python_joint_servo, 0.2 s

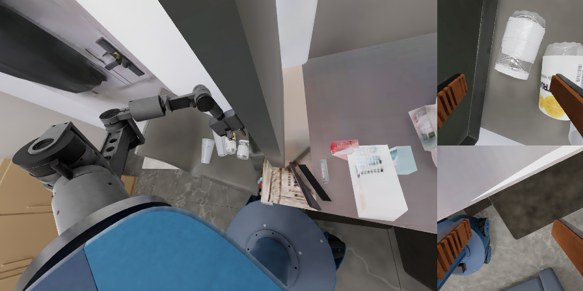R joints 57 14 -109 -84 -98 -147, 489 -487 453, 12 0 -99, 0 -100 0, 68. L joints -8 33 -90 -91 61 113, 441 378 134, -12 -27 -96, -63 77 -14, 68. Base. Head 42 79. Camera 321 38 790, 4 52 -85, 52 -74 -43
right.servo_j([0.996, 0.241, -1.904, -1.473, -1.719, -2.561])
right.gripper.move(0.068)
left.servo_j([-0.143, 0.569, -1.575, -1.580, 1.064, 1.980])
left.gripper.move(0.068)
base.move(0.000, 0.000, 0.000)
head.move(0.733, 1.371)

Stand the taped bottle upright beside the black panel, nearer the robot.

left.servo_j([-0.108, 0.586, -1.549, -1.576, 1.039, 2.124])
head.move(0.732, 1.373)
